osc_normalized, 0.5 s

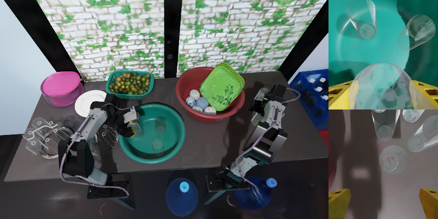R 317 -543 167, 38 -27 -89, -57 -82 1, 83. L 271 163 168, 1 -58 -82, -99 -14 9, 61. Camera -197 4 995, 57 -1 -82, -6 -100 -3

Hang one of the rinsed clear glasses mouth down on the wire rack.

[-0.021, 0.424, 0.106, 0.039, -0.024, 0.227, -0.78, 0.047, 0.241, 0.354, -0.100, -0.004, 0.254, 0.56]
